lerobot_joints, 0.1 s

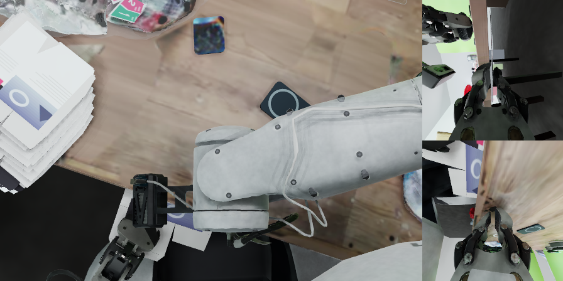R joints -16 -101 -33 -82 -15 15 71, 191 63 12, 0 -14 -99, 100 0 0, 8. L joints 117 -93 -104 -59 175 57 52, 146 180 -30, 81 -56 -17, -17 5 -98, 1. Camera 151 208 834, 14 -15 -98, -2 -99 15
{"right_j1.pos": -15.8, "right_j2.pos": -100.9, "right_j3.pos": -33.3, "right_j4.pos": -81.6, "right_j5.pos": -14.6, "right_j6.pos": 14.9, "right_j7.pos": 70.8, "right_grip.pos": 7, "left_j1.pos": 116.6, "left_j2.pos": -92.5, "left_j3.pos": -104.4, "left_j4.pos": -59.3, "left_j5.pos": 175.2, "left_j6.pos": 57.2, "left_j7.pos": 51.9, "left_grip.pos": 1}

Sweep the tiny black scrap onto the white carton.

{"right_j1.pos": -17.1, "right_j2.pos": -103.8, "right_j3.pos": -32.9, "right_j4.pos": -78.0, "right_j5.pos": -14.1, "right_j6.pos": 14.1, "right_j7.pos": 71.3, "right_grip.pos": 7, "left_j1.pos": 116.6, "left_j2.pos": -92.5, "left_j3.pos": -104.4, "left_j4.pos": -59.3, "left_j5.pos": 175.2, "left_j6.pos": 57.2, "left_j7.pos": 51.9, "left_grip.pos": 0}
